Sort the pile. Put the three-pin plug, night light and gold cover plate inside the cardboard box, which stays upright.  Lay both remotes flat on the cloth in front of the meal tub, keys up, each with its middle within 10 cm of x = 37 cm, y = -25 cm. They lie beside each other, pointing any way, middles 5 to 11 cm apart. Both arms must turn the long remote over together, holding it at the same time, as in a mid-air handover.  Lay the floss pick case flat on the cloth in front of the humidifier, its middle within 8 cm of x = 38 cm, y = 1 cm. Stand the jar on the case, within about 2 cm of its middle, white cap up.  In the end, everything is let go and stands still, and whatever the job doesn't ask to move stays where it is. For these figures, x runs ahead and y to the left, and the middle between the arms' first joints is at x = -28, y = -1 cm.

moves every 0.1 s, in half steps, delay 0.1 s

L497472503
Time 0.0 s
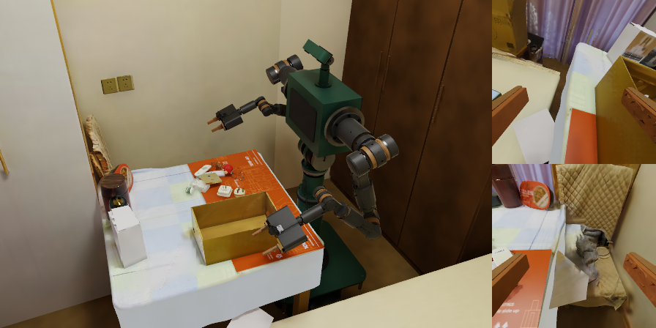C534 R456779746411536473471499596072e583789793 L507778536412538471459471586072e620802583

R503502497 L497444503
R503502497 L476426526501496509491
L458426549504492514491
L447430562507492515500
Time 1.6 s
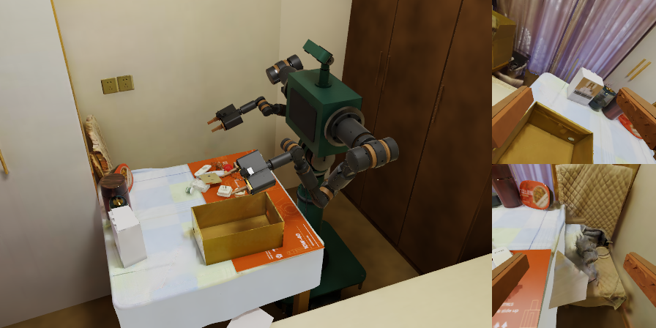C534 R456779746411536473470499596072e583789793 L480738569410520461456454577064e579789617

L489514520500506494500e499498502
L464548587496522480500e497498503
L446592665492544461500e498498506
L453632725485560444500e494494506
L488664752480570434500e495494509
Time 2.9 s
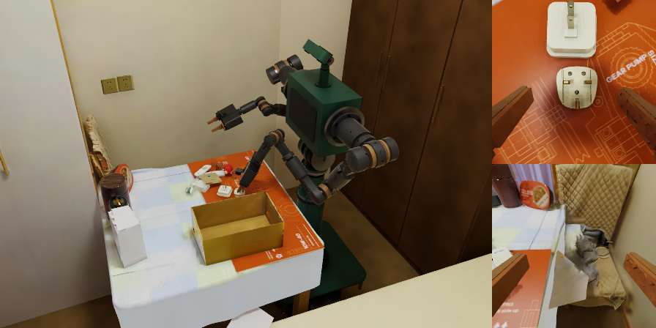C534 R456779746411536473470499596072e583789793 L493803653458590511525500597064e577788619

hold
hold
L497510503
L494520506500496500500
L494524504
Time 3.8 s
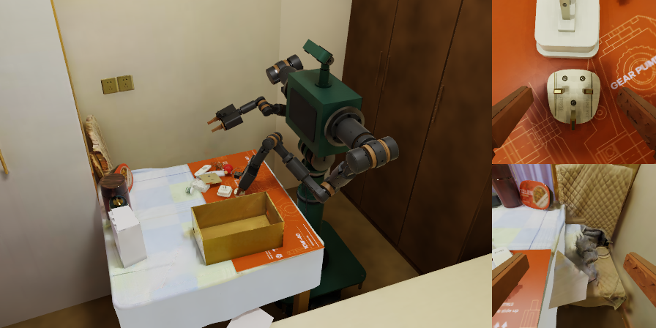C534 R456779746411536473470499596072e583789793 L491809655457590511524500597064e582788622

L496524501
L497514501500498500465e513494517
L500504500500498500465e511492518
L501500503501498498474
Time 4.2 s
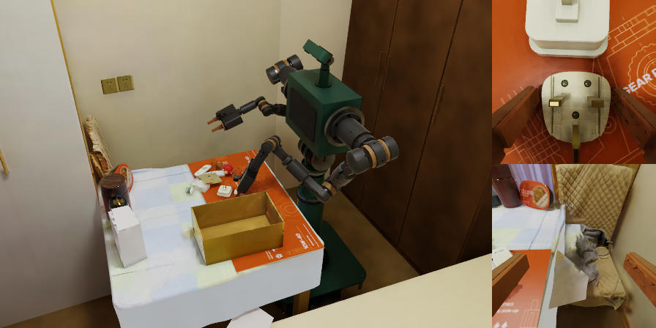C534 R456779746411536473470499596072e583789793 L490813654457590510523501597050e583788623

L500500500500500500484
L500500500500500500485
L500500500500500500485
L499470496
L501442490
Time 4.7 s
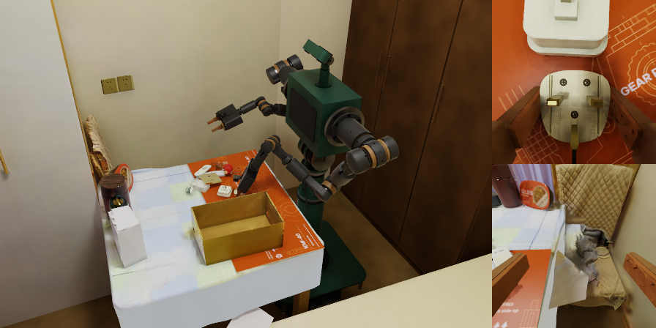C534 R456779746411536473470499596072e583789793 L491812654458590509523500597045e583787624

L503422467
L506418445e477480518
L506416434e470478513
L506418432
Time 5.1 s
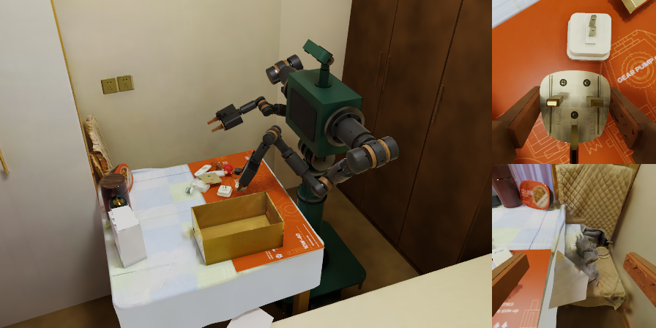C534 R456779746411536473470499596072e583789793 L493794644458590510524500597045e577783627

L505420430
L504418432
L505420436
L504424438
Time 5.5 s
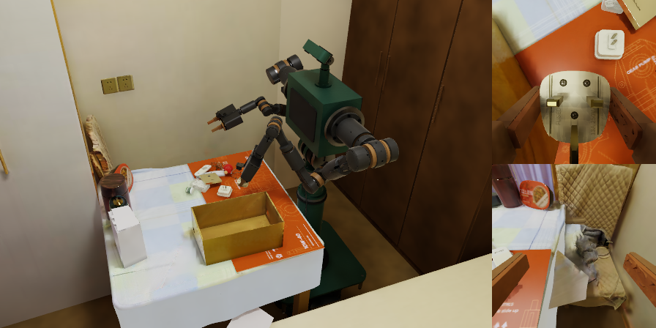C534 R456779746411536473470499596072e583789793 L494780631458590510524500597045e569778627

L500456464e459482484
L497486490e482498485
hold
hold
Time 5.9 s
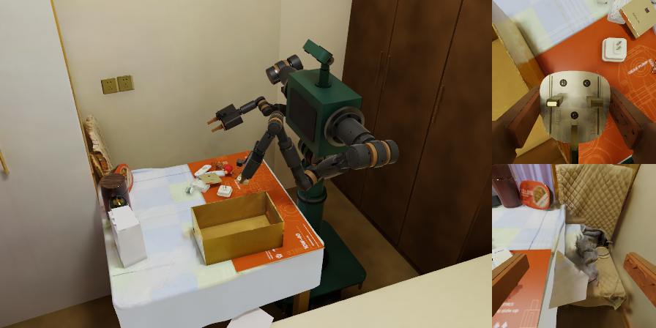C534 R456779746411536473470499596072e583789793 L494772625457590510523500597045e562774625

hold
L496500492e497498497
L485502470499506502490e489498490
L472502440496512505490e478498478
L463496416496512507490e470496469
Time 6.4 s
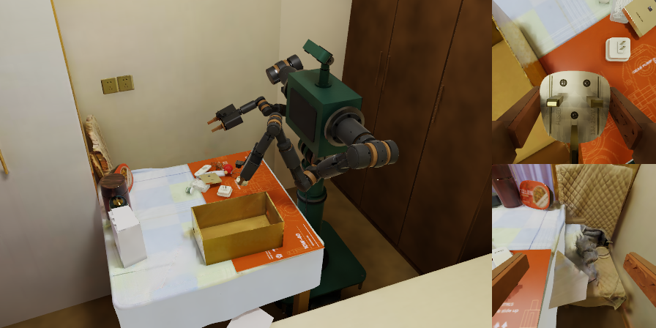C534 R456779746411536473470499596072e583789793 L492772620457590511527501596045e561774624

L460490400496514511490e464494462
L462484390495514515490e465492461
L469482388494512517490e466490463
L477478399494508517490e470488469
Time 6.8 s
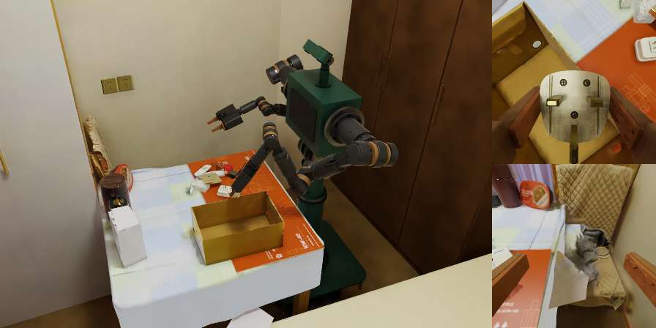C534 R456779746411536473470499596072e583789793 L485771599451586513537507592045e554773617

L485480421495504513490e477490475
L491486452497504509490e484492484
L496494482e494498494
hold
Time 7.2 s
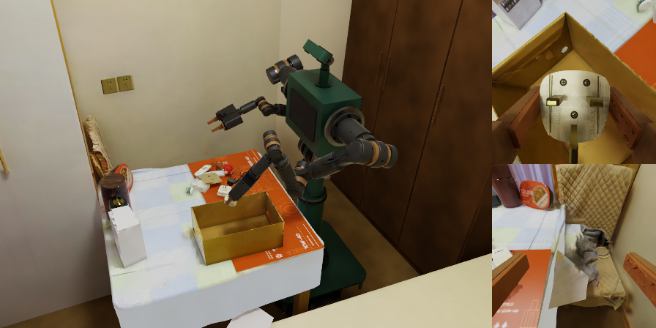C534 R456779746411536473470499596072e583789793 L482768585444582513540513591045e550772612

hold
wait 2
L506548508498508493490e522526493
L527658532501528477490e578578476
L565742556506540464490e628610465
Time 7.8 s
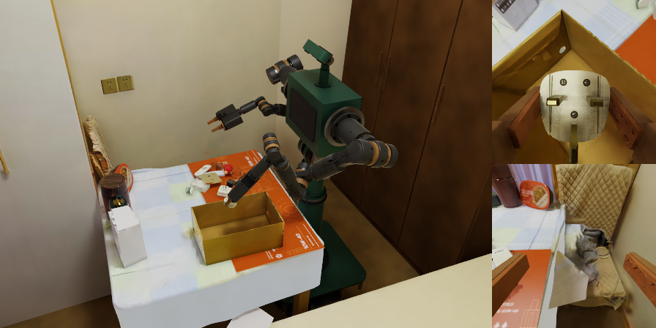C534 R456779746411536473470499596072e583789793 L483781589450584518550511586045e556777610

L580710551508532469490e617586472
L549598523505514485490e559538488
L514520503
hold
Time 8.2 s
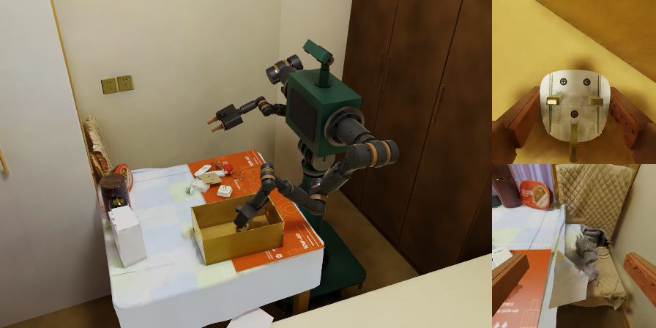C534 R456779746411536473470499596072e583789793 L493808594466590527562500579045e572790606

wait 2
L500508500
L500518500
L500520500
L502520501
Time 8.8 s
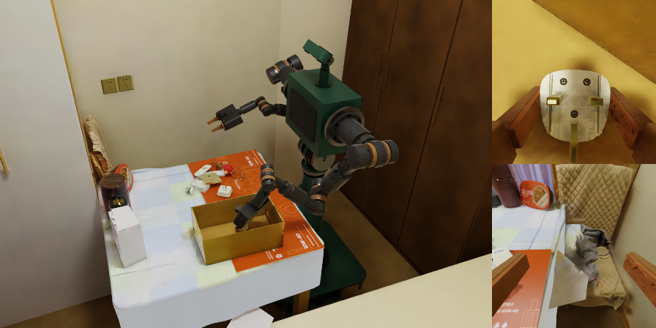C534 R456779746411536473470499596072e583789793 L492809595465589527562500579045e572790606

L502512501499500497515
L500504500499500497515
L498500499500500500509
hold
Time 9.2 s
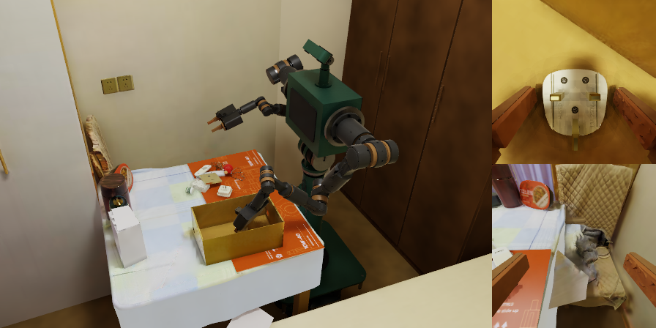C534 R456779746411536473470499596072e583789793 L493811595466590527562500578059e573790606

hold
hold
L508468496500500500513
L514436490500500500513
L511408487499500502506
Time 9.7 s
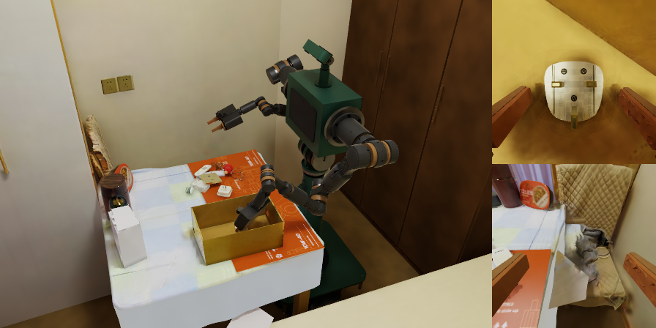C534 R456779746411536473470499596072e583789793 L495808594467591527562499578069e571789606

L508392488
L490388499498494506500
L473390510496490507500
L450404527490484509500
